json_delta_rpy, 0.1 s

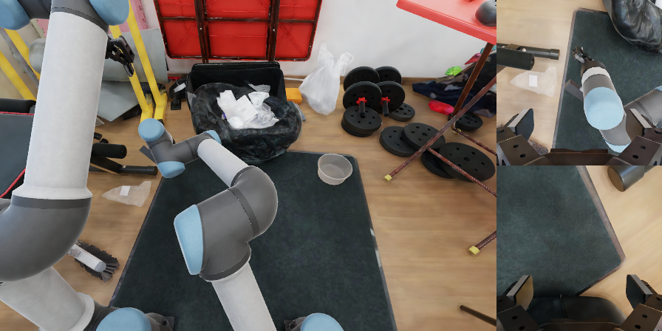R 653 275 176, 46 6 -89, 51 80 32, 85. L 548 315 603, 17 -2 -98, 7 -100 3, 85. Camera -55 -60 953, 64 1 -77, 2 -100 1

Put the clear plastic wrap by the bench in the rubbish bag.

{"right": {"position": {"x": -3.4, "y": 3.5, "z": -3.2}, "rotation": {"roll": -0.8, "pitch": 0.0, "yaw": 0.8}}}
